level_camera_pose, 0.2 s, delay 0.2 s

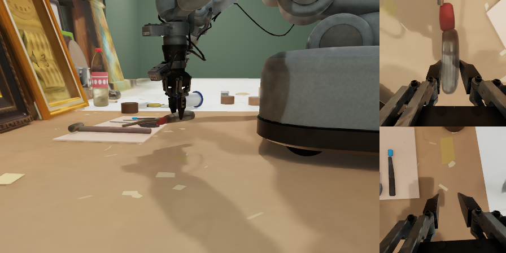R -61 57 1387, -32 94 4, 16 1 99, 30. L -34 131 844, 3 100 2, -67 0 74, 27. Camera 215, 0 19 98, 100 0 0
R485514597468594504516501599030 L491533461503600502433500574027

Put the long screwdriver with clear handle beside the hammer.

R488515608467594506517500599101 L481533474503600501452501588000
